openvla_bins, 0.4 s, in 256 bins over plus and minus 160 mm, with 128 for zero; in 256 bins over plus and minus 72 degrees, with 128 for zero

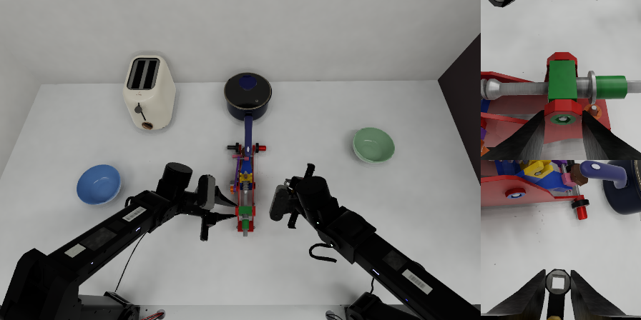R 129 66 733, -27 -33 91, 26 -93 -26, 20. L -20 137 729, 89 23 41, -3 90 -44, 26. Camera 805, -1 -44 -90

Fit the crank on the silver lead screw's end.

76 195 88 155 136 65 0 128 128 128 128 128 128 0
